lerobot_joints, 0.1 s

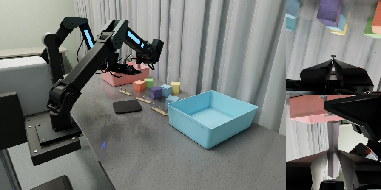R joints 19 144 114 1 -60 -22, 530 90 236, 13 96 -24, -98 15 10, 20. L joints -18 130 56 59 2 -14, 520 76 161, 90 -34 -27, 28 93 -24, 5. Camera -80 -836 470, 52 76 -39, 82 -57 -1
{"right_j1.pos": 18.7, "right_j2.pos": 144.1, "right_j3.pos": 114.2, "right_j4.pos": 1.0, "right_j5.pos": -60.3, "right_j6.pos": -21.7, "right_grip.pos": 24, "left_j1.pos": -17.7, "left_j2.pos": 130.0, "left_j3.pos": 56.4, "left_j4.pos": 59.0, "left_j5.pos": 2.1, "left_j6.pos": -13.8, "left_grip.pos": 5}

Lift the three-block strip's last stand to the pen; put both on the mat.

{"right_j1.pos": 18.7, "right_j2.pos": 144.1, "right_j3.pos": 114.2, "right_j4.pos": 1.0, "right_j5.pos": -60.3, "right_j6.pos": -21.7, "right_grip.pos": 0, "left_j1.pos": -17.7, "left_j2.pos": 130.0, "left_j3.pos": 56.4, "left_j4.pos": 59.0, "left_j5.pos": 2.1, "left_j6.pos": -13.8, "left_grip.pos": 0}
